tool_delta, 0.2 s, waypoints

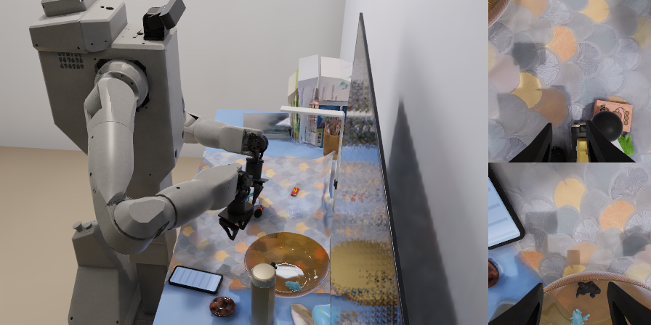R -23 1166 1314, 1 100 0, 59 0 81, 55. L 16 1194 1496, -15 88 -46, -96 -2 28, 29. Camera 1304, 0 56 83, 100 0 0

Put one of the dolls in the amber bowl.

R500500500500500500501 L483525482505493490510
